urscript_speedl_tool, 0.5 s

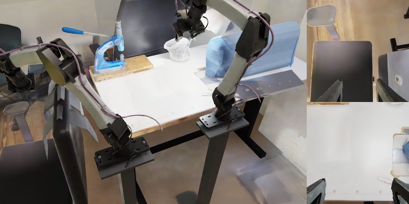R 138 506 1037, -18 90 39, 91 1 41, 72. L -556 688 898, -15 86 49, 96 1 27, 36. Camera 802, 0 65 76, 100 0 0

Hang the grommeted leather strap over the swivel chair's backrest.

speedl(in_tool([0.000, 0.000, 0.000, 0.00, 0.00, 0.00]), a=5) # right
rq_move(50) # right
speedl(in_tool([0.051, 0.076, -0.199, -0.01, 0.00, 0.00]), a=5) # left
rq_move(149) # left
